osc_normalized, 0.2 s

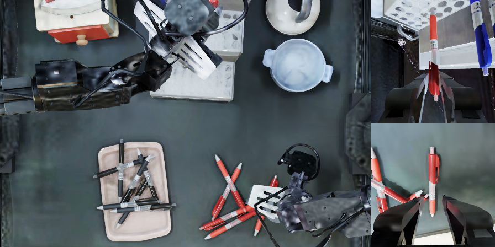R -163 -196 45, -14 5 -99, -33 -94 -1, 26. L 205 -45 265, 66 -61 -44, 69 72 4, 11. Camera 1 1 852, 2 -1 -100, 1 -100 1

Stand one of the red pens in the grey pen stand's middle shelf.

[-0.003, -0.001, -0.034, -0.008, -0.008, -0.003, 0.11, 0.002, 0.006, -0.037, 0.009, 0.000, -0.001, 1.00]
